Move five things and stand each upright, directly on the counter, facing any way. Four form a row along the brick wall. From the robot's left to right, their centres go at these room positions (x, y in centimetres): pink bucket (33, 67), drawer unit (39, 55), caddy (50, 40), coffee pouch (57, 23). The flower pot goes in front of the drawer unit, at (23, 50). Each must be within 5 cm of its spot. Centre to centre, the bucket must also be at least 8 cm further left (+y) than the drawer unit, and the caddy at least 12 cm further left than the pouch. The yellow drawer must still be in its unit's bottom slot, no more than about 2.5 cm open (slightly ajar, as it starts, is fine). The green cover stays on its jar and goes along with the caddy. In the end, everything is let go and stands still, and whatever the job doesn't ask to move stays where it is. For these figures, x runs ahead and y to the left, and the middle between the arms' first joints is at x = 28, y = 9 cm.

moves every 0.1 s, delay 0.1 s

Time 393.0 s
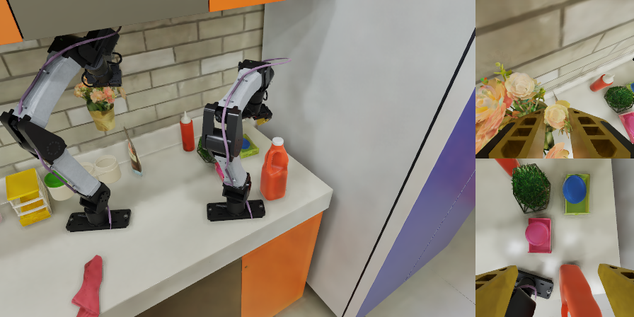C538 R507654488486594530592501539094 L393617490487571569598500518024

L450502466502495499500
L454503465503494499500
L458503466503493500500
L465504469504492501500
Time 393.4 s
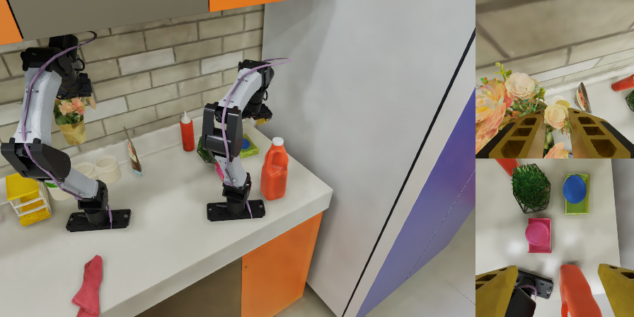C538 R507654488486594530592501539094 L372620476475573564593499537024

L470504471504493502500
L473505474505492502500
L474505475505491503500
L477506475505492505500
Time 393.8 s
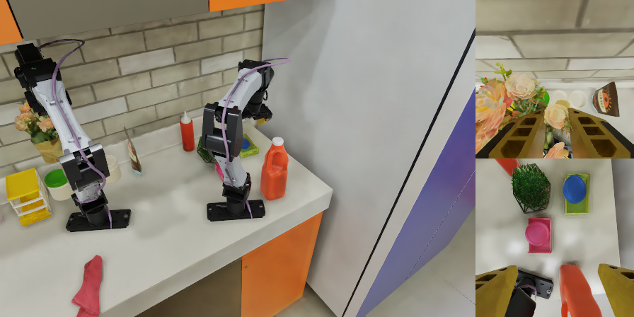C538 R507654488486594530592501539094 L359626462461574555580498560024

L479506476505493506500
L480508473503492508500
L480511471502491509500
L479516467501491510500
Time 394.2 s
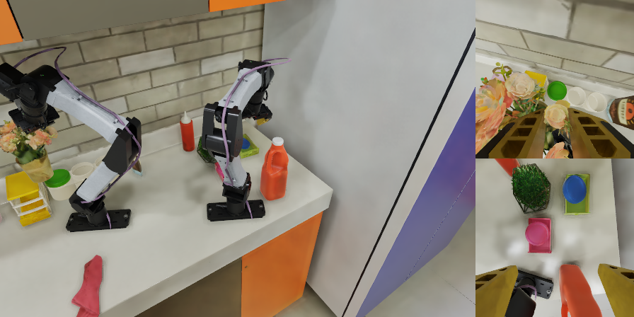C538 R507654488486594530592501539094 L351632450451575544564497577024

L478519465501491511500
L478525462500492512500
L478529461499493513500
L479533463498495514500
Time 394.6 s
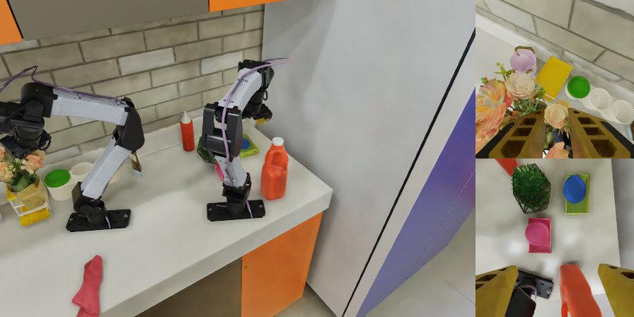C538 R507654488486594530592501539094 L345646433442576531541494591024

L479536464497497515500
L481535470497499515500
L483533474497499514500
L485525483496501513500
